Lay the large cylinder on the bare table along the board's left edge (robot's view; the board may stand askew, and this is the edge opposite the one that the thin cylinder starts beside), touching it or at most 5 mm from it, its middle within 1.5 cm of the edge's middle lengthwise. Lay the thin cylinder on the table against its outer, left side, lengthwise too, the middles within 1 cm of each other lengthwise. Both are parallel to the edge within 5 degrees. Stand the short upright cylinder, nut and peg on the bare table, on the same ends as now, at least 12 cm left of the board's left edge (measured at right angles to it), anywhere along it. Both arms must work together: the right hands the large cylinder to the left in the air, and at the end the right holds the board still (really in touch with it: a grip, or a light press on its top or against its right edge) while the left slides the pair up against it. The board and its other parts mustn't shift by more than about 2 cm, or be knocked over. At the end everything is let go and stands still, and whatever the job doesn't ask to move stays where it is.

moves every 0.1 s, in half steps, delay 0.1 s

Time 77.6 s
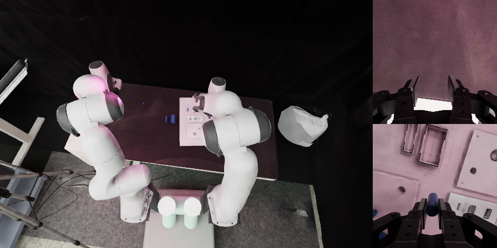C561 R544773414500600500404500474014e544639321 L389773441500600500502500400036e421649345

R437492465499490501490
R433492466499488501490
R423492464500486500490
R437492471500488500490
R430494469500488500490
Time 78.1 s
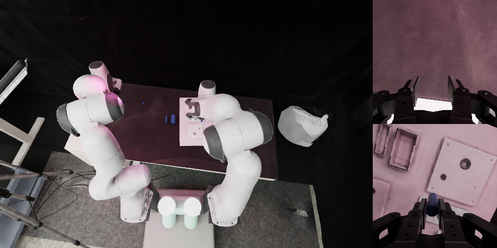C561 R530772408500600499406500467014e544637318 L389773441500600500502500400036e421649345

R427494469501488501490
R418494468501486501490
R435494475501488501490
R432494475503488500490
R429496475501488499490
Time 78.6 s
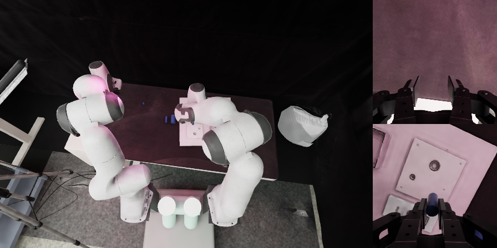C561 R517772403500600498408499460014e543637315 L389773441500600500502500400036e421649345

R420496470501486499490
R433496476503488500490
R432494478503488500490
R428494479503488500490
R418492477501486499490
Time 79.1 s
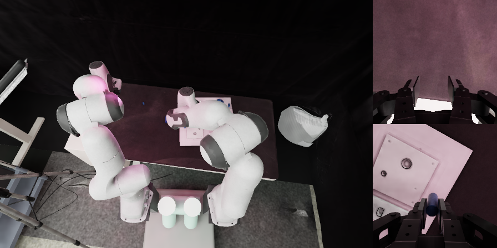C561 R504773397500600498412499453014e541637314 L389773441500600500502500400036e421649345

R433492485501488499490
R427492484501488499490
R424494484501488499490
R415496482501486499490
R430498487502490496490
